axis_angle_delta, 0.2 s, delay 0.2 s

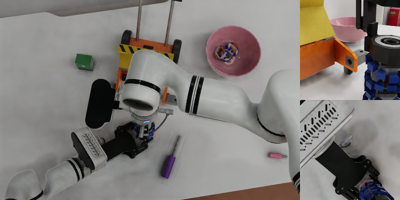R 316 -3 119, 0 1 -100, 96 -28 -1, 42. L 312 6 15, 37 -82 -44, -91 -41 0, 44. Camera 152 9 975, 25 -4 -97, -15 -99 0

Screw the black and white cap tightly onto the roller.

right position: 0.0 0.0 -0.1; rotation: -0.01 -0.01 -1.00 33.8; gripper: 0.0
left position: 0.0 -0.1 0.1; rotation: -0.74 -0.35 -0.58 0.2; gripper: 0.0
